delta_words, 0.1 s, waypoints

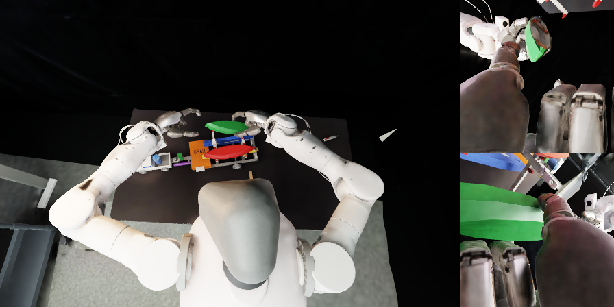R 30 924 446, -68 72 -15, 13 -8 -99, 54, tips -48 -67 196, -46 -134 200, -20 -80 98, 0 -81 92, 18 -88 81. L -137 872 434, 83 56 -1, 5 -5 100, 71, tips -51 59 193, -50 145 199, -16 79 100, 3 80 94, 21 85 83. Camera 1156, 0 94 34, 100 0 0

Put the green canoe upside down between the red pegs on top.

R left 9 down 15 away 3 tipaway 1 ccw 1 tipright 8 close 12 L left 32 down 12 away 2 ccw 1 tipleft 6 open 3t500501500i500499500m500500500
